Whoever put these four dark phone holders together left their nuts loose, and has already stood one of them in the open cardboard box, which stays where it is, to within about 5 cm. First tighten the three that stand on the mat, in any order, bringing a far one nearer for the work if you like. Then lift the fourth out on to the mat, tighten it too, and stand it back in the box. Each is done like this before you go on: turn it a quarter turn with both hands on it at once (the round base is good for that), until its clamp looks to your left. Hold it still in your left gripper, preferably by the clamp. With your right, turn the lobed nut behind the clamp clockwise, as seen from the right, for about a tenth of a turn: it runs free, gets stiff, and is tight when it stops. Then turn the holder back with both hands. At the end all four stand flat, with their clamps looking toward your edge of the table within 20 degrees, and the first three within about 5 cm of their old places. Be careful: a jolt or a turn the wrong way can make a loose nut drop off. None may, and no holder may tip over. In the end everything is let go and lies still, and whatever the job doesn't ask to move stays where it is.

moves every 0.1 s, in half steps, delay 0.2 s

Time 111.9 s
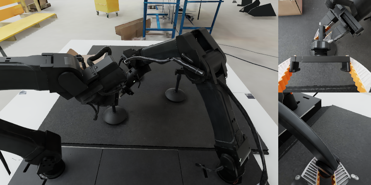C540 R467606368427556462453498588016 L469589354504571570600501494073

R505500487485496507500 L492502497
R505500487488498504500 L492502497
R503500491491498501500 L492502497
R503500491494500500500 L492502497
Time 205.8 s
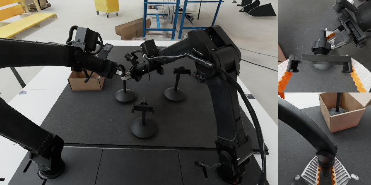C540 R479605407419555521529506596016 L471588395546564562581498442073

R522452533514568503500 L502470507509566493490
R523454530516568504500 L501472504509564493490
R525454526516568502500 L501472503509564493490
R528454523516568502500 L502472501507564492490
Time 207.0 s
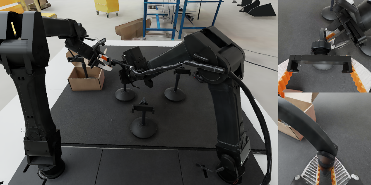C540 R481605410460557572589505546016 L466588408578562509514496401073

R511458510517532495500 L497468503505526491490
R509460512517524495500 L496470505505518491490
R507468511517516495500 L497480503505510491490
R505474510517510495500 L497486503507504492490
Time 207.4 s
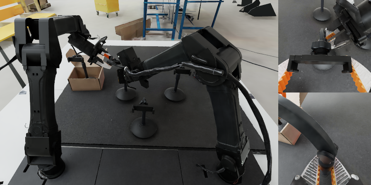C540 R482604410472557578595503531016 L467587410579561495497497400073

R505480510517508495500 L496494501507502492490
R505484510517508495500 L497496501507500492490
R505486510517508495500 L497500501507500492490
R509488512516508497500 L499500502506500494490
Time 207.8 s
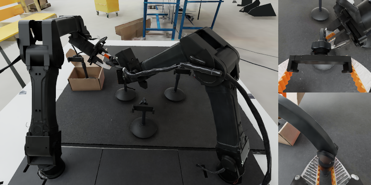C540 R482605410475557578596503529016 L466588410579561493494496400073

R509492512516508497500 L501502503506500496490
R507492511515508499500 L501502503
R507496509513508498500 L502504501
R508498507513506500500 L501506498
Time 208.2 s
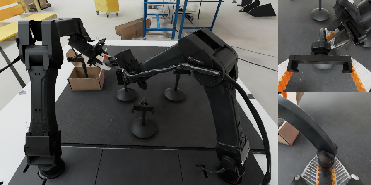C540 R481606410476556579596501529016 L466589410581559493493498400073

R508498507511506500500 L501506498
R508498507511506500500 L501504498
R508498507510508501500
R508498507510508501500
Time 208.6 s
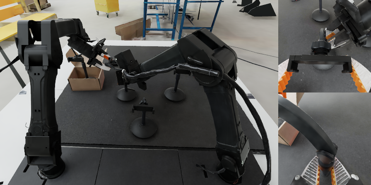C540 R481606410476556580596500529016 L466589410581558494493499400073

R509498505510508501500
R509498505510508501500
R509498505510506501500
R508498507508506501500
R507498505504506499500
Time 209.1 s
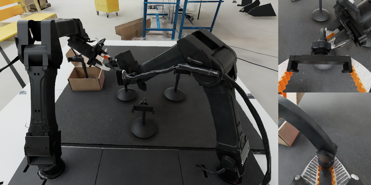C540 R481606410476554581596500528016 L466590410581558494493500400073

R507498505
R507498505501504498514
R507498505
R506498502
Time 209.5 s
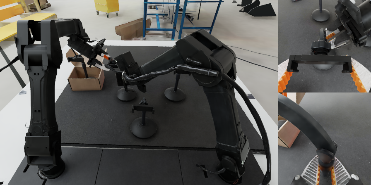C540 R482606411477552582596499527018 L466590410581558495493501400073

R500492500499500502490
R498492499499498502490
R498492499499498502494
R498494499
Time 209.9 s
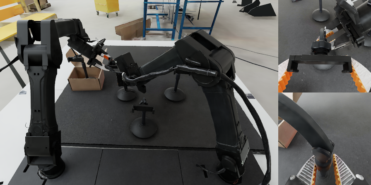C540 R482607411479552583597498526022 L466590410581558495493501400073

R496494499
R496494499
R496494499499498502534
R494494498499496502534
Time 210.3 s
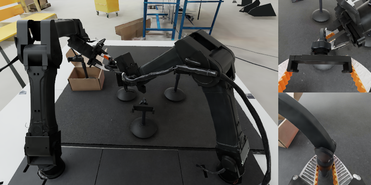C540 R482607411479552583597498526020 L466590410581558495493501400073

R493490495500488500520
R491488495501480498500
R493480491501466496500
R496472488504456495500
